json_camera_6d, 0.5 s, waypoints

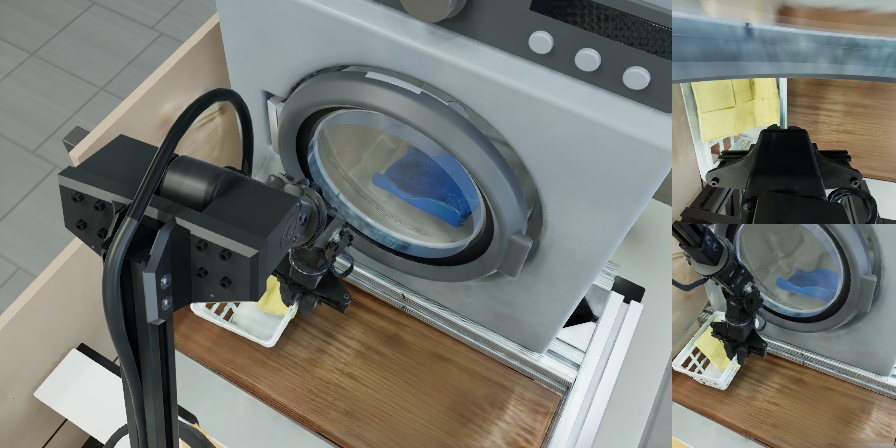R -37 76 712, -14 47 87, 88 46 -11, 7. Camera 715, 0 -55 -84
{"arm": {"position": [-0.037, 0.076, 0.712], "rotation": [0.459, -0.748, 0.480, 0.878, 0.465, -0.115], "gripper": 0.007}}

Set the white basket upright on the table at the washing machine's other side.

{"arm": {"position": [0.108, 0.158, 0.649], "rotation": [0.510, -0.728, 0.459, 0.852, 0.501, -0.152], "gripper": 0.000}}
